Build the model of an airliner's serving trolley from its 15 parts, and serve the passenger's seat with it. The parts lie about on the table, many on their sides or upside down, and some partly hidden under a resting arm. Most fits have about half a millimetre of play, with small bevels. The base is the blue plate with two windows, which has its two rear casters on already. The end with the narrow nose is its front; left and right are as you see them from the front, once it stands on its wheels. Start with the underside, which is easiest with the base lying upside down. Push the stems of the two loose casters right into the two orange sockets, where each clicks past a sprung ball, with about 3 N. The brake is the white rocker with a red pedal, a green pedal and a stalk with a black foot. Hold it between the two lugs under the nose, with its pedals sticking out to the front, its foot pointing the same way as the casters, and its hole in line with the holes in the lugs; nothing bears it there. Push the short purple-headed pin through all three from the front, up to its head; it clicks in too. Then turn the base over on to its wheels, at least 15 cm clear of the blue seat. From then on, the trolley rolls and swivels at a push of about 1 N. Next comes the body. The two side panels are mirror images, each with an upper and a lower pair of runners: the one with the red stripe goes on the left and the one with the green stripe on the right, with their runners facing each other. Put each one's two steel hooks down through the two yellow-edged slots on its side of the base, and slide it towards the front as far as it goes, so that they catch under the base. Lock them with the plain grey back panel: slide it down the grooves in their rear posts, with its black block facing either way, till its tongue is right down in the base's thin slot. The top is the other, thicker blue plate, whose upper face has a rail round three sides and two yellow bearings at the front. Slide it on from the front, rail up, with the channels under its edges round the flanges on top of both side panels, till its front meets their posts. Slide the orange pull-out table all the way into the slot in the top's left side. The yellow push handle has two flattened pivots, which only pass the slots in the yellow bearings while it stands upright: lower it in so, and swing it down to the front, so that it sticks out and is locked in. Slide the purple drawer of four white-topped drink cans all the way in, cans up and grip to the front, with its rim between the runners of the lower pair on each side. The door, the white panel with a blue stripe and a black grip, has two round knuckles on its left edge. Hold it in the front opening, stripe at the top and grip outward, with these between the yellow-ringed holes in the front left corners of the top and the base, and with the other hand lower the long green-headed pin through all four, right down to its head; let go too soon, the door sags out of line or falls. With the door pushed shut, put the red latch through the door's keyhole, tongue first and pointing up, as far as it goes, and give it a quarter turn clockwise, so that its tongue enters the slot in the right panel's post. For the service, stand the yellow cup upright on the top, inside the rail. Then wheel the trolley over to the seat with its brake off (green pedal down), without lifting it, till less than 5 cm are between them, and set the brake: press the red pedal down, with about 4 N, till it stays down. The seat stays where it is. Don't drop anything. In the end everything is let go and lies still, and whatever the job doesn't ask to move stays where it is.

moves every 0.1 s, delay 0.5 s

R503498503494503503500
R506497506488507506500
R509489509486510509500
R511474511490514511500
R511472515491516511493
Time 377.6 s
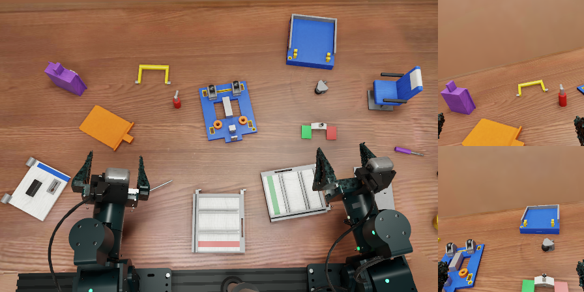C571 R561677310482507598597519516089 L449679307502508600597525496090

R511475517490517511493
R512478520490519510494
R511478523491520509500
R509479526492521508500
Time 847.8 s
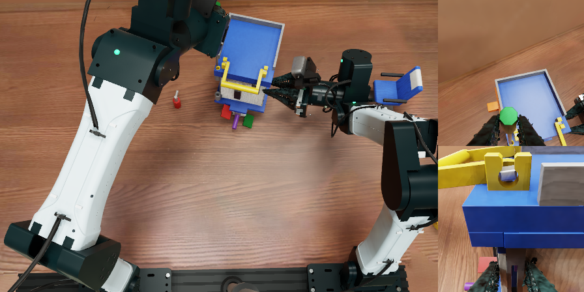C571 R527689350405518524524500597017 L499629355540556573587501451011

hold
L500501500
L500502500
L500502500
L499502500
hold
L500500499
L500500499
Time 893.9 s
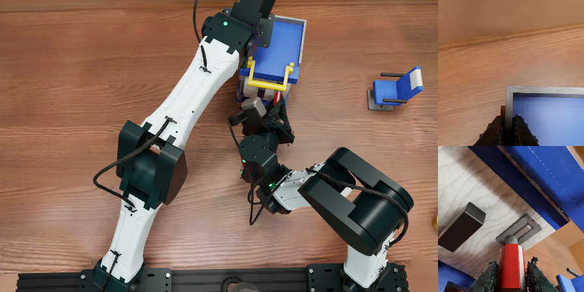C571 R534694344532511594569430485017 L517673383514571569598499481005

hold
R500500502
R500500504
R500500505
R501500506500499499490
R501500506
R501499506500498499490
R501499504
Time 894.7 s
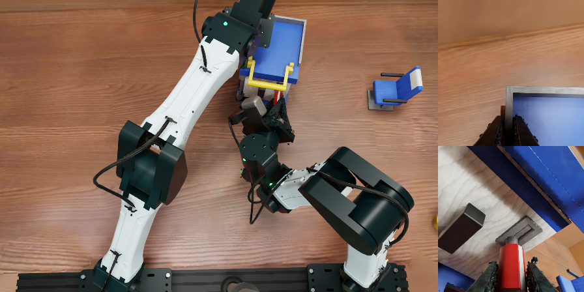C571 R534694345531511594569429485017 L517673383514571569598499481005

R501499503
hold
hold
hold
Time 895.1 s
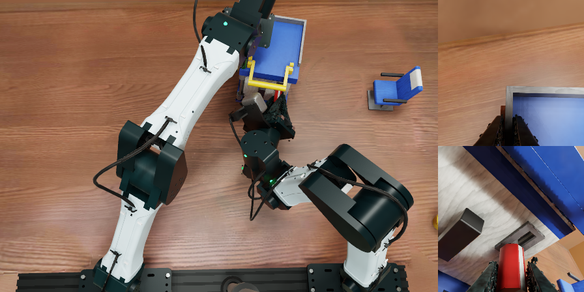C571 R534694347531511594569429486017 L517673383514571569598499481005

hold
hold
hold
hold
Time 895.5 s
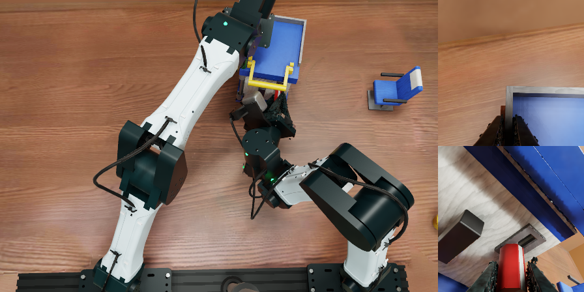C571 R534694347530511595568428487017 L517673383514571569598499482005

hold
hold
hold
hold
hold
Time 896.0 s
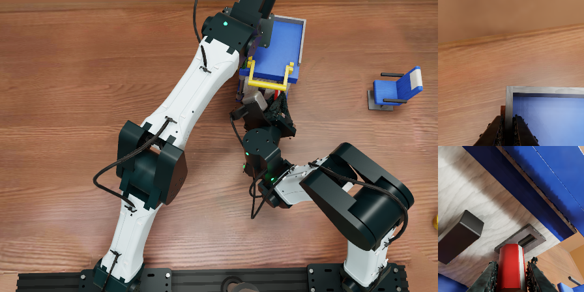C571 R534694348530511595568428487017 L517673383513571569598499482005

R500500501501499500490
hold
R501501501
hold
R501501501
R502501501500499500490
R502501501
R502501501
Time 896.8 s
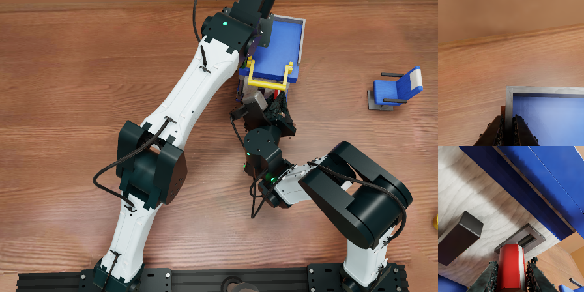C571 R534693348529510595569429487017 L517673383513571569598499482005

R503502501
R503502500
R503501500501500503490
R503502500502500507490
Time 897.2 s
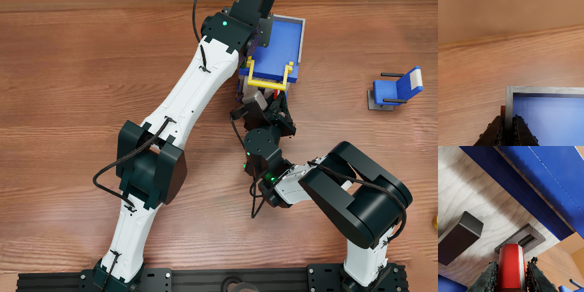C571 R534693348528510595569429487017 L516673383513571569598499483005

R503502500502500511490
R502501500502500514490
R502501499502501515490
R502501499502501516490 L502500499
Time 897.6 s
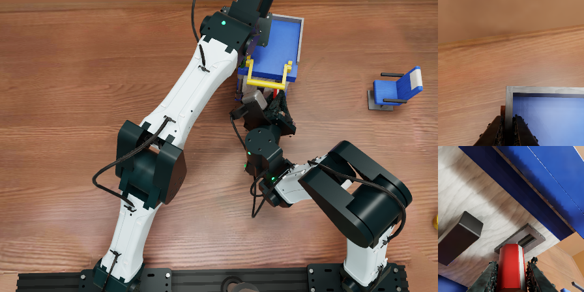C571 R534693349527510596569429488017 L516673383512571569599499483005

R503500499502500516490
R503500499502500516490
R503500499503500517490
R503500498502500516490
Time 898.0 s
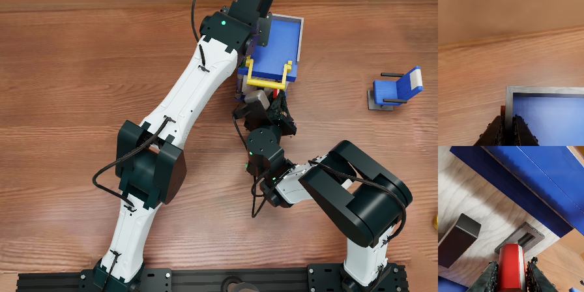C571 R534694349526510596575436487017 L516673383512571569599499483005

R503500498502500516490
R503500498502500517490
R503500498502500517490
R502500498502500517490
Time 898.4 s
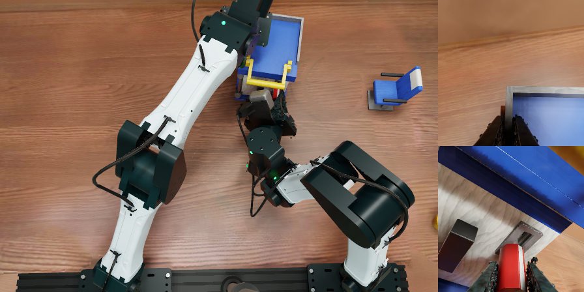C571 R534694349524511596583447485017 L516673383512571570599500483005

R502500498502501516490
R503500498502501516490
R503499498502500517490
R503499498502500517490
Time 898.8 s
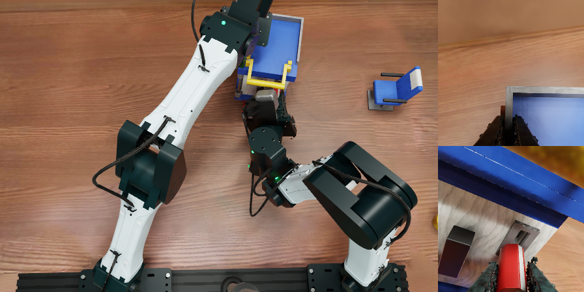C571 R534694349522512597590459484017 L516673383512571570599500483005

R503499498502500517490
R503500498502501516490
R503500498502501517490
R503500498502501518490
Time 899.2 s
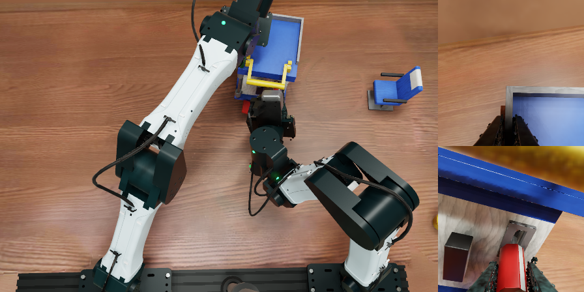C571 R533694349521513597595472483017 L516673383512571570599500483005

R504500498502501516490
R504500498501501514490
R504500498501501512490
R504500498501502512490
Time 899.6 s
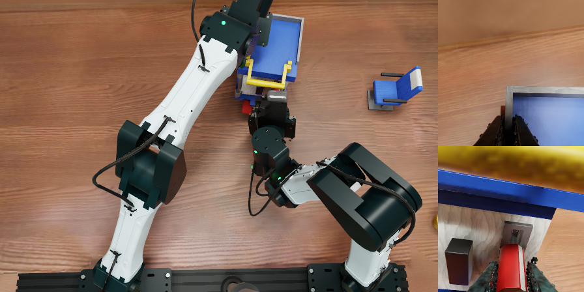C571 R533693349518513597597484484017 L516673383513571570598500482005

R504500498501502511490
R504500498501502511490
R504500498501502511490
R504500498501502511490
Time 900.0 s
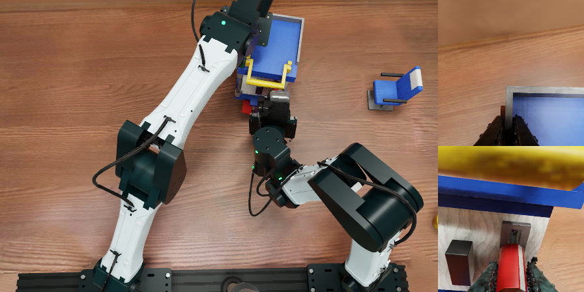C571 R533693349517514598598489484017 L516673384513571570598500482005

R504500498501502511490
R504500498501502511490
R504500498501502511490
R504500498501502511490
R504500498501502511490
R501500499500501505490
R499500500500500500490
R499500500499500494490
R500500499498500489490
R500500499498501484490
R499500499497501481490
R499500499497501481490
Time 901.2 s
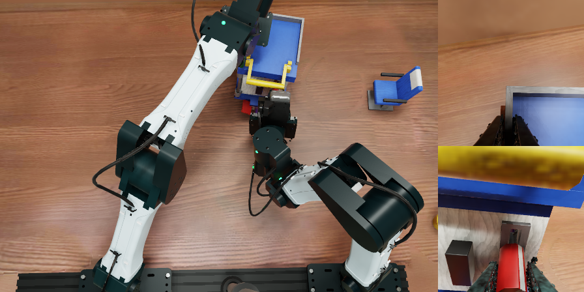C571 R533693349517514598598489484017 L516673384513571570598500482005

R499500499497502482490
R498500500498502487490 L500500500500501500522
R498500500499502492490 L500500500500501500522
R497500499500501496490 L499499502501500501515
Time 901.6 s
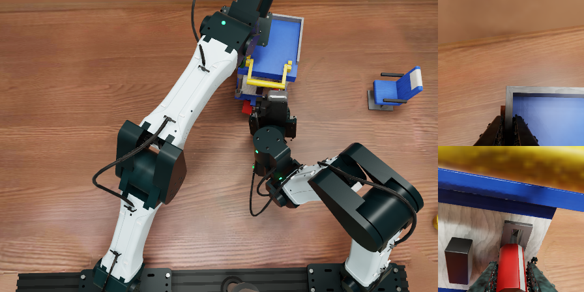C571 R534693349518514597597480485017 L516673383512571570599499483005

R496499499 L494498505502498502500
R496500499 L492497506502497502500
R496500499 L492498506502497502500
R496500499 L493498505502498501500
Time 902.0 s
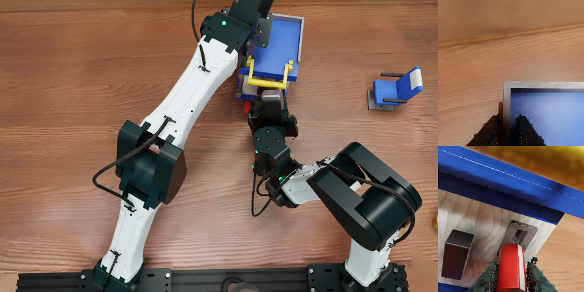C571 R534694349520513597593466486017 L517674382514572568598498482018

R497499499 L493498505502498501500
R498500499 L495496501
R498500499 L497493496
R498500499 L497486491
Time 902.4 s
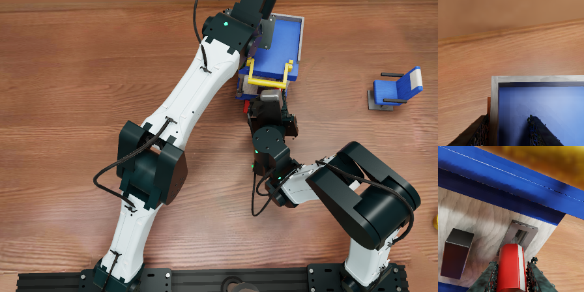C571 R534694349520513597592464485017 L518674382516572567598497480026

R498500499 L495478487
L490472484502503499500
L488466481504508497500
L486463478507514495500
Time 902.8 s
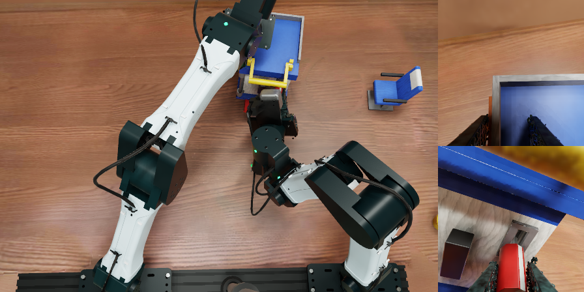C571 R534693350522512597592463484017 L518674382515572568598498480026

L484464476507518493500
L478473474506520493500
L477480473506522493500
L479489470505525493505
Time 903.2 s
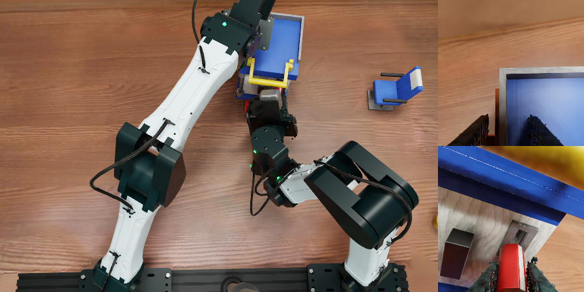C571 R534693349522512597592463484017 L516672380514573567598500480026

L481494468505527492505
L482499467506528492505
L483503466507529491500
L486508466508530491500
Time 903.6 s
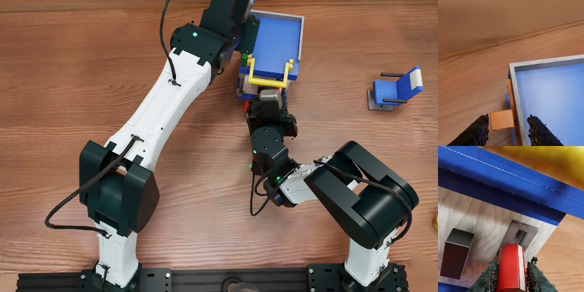C571 R534693349522512597592463484017 L510663374529565570594496465026

L488512467508530490500
L493516468508531490500
L497518469508531490500
L502520471508531490505
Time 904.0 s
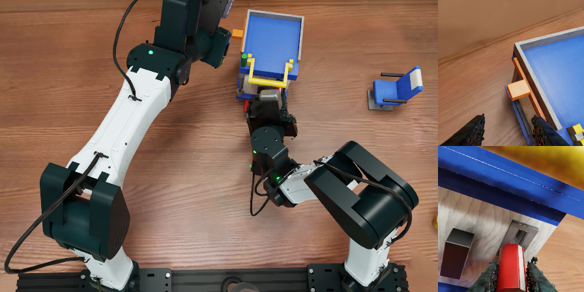C571 R534693349522512597592463484017 L501664368548559565584492446032

L506525475508530490505
L511535480506529490500
L514540482505528490500
L518535485504525491500
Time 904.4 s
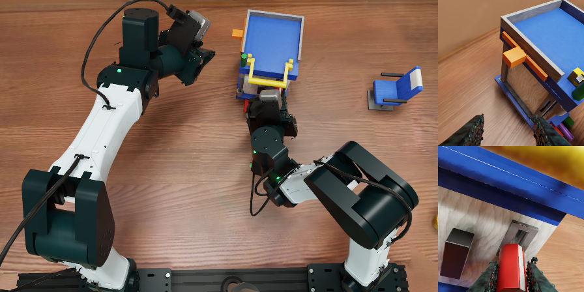C571 R534693349522512597592463484017 L494670362567550555567491427033

L519526487504522491500
L518516491505518492500
L513502495506513493500
L512497497506511494505
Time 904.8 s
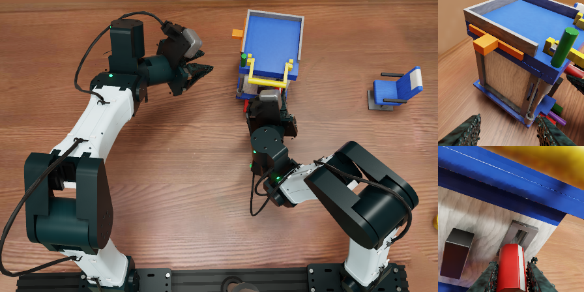C571 R534693349522512597592463484017 L495677359583540540545494411037

L514498497505510494505
L515501497504509495500
L513504496502508495500
L511502497502508495500
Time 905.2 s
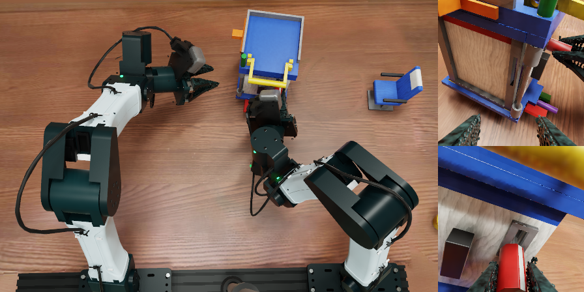C571 R534693349522512597592463484017 L498689357591535525529492405037

L510501498502507495500
L511501498502507496500
L511500497501507496500
L508499496501506496500
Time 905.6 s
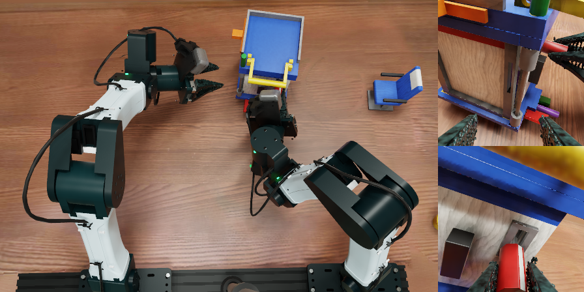C571 R534693349522512597592463484017 L501690357593531520522496403042

L506498495500505497500
L504498494499504497500
L504498495499504497500
L504499495499504497500
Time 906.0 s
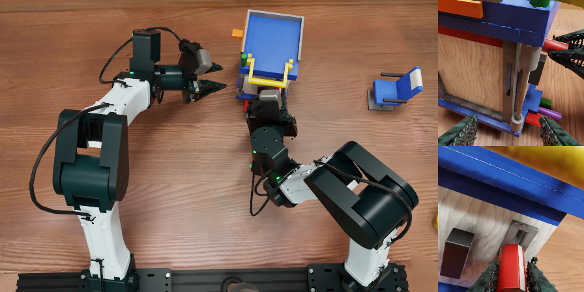C571 R534693349522512597592463484017 L504692358594529517519498402042

L504498495499504497500
L503499495499503497500
L502499496
L501500498
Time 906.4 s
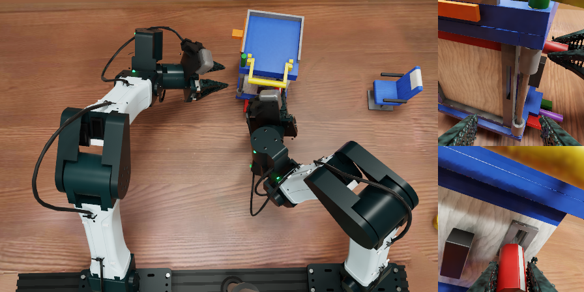C571 R534693349522512597592463484017 L504692358594529516517499401042

hold
hold
hold
hold
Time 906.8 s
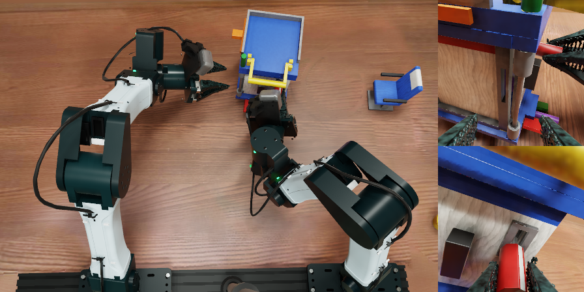C571 R534693349522512597592463484017 L505691358595527513514498401042

hold
L500502499
L500502499
L500502499
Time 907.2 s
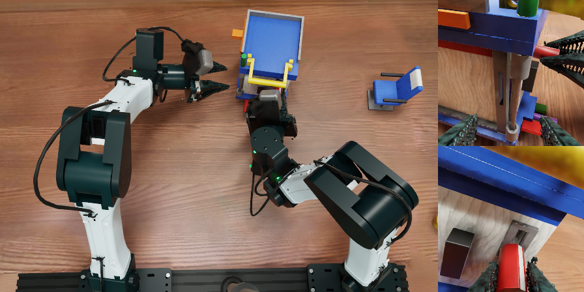C571 R534693349522512597592463484017 L505691357596526512513499401042

L500502499
L507503501500499501500
L513503503501498501500
L512505502
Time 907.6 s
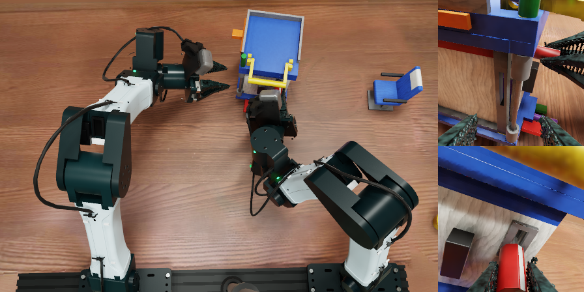C571 R534693349522512597592463484017 L505691357596525513513498401042

L511508501497497502500
L508509503497496502500
L506508503497497502500
L506508502497497502500
L505507503498497502500
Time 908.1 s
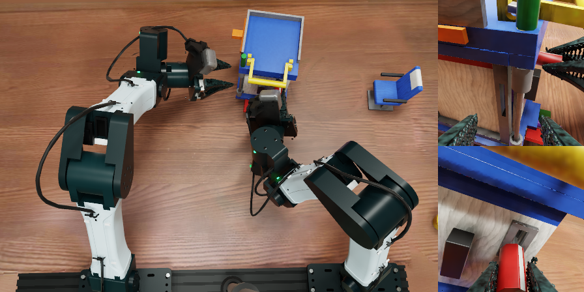C571 R534693349522512597592463484017 L508690358596524513513502401042

L505506503499497502500
L505507503498498501500
L505507503
L505507503498498501500
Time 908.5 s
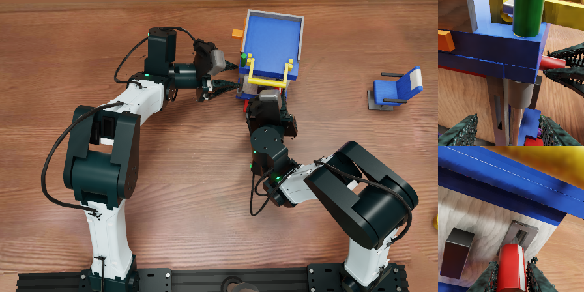C571 R534693349522512597592463484017 L512691358596525513514501401042

L503504503
L501502503
L499502504
L499501504
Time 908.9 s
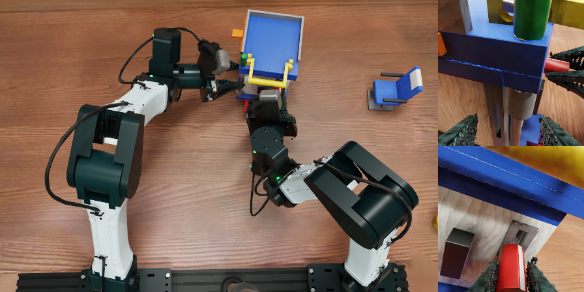C571 R534693349522512597592463484017 L514692358596525514514501401042

L499501503
L499500502501499501495
L499500502501499501495
L500499501501500500495
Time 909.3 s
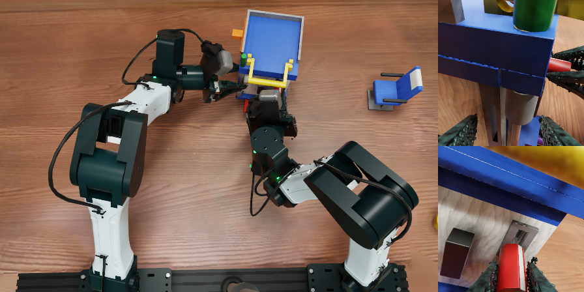C571 R534693349522512597592463484017 L515693358596525514514499401042

hold
hold
hold
hold
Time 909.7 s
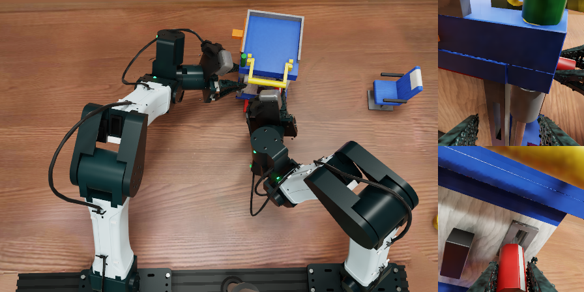C571 R534693349522512597592463484017 L515693359595526515516499401038

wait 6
L500499500500500500495
L500499500500500500495
L500499500500500500495
L500499500500500500495
L500499500500500500495
L500499500500500500495
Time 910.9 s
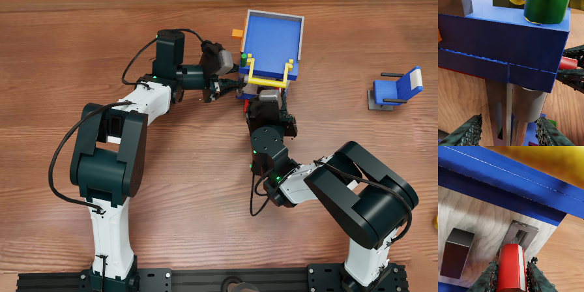C571 R534694349522512597592463484017 L515694359595526515516500401034

L500499500500500500495
L500499500500500500495
L500499500500500500495
L500499500499500500495
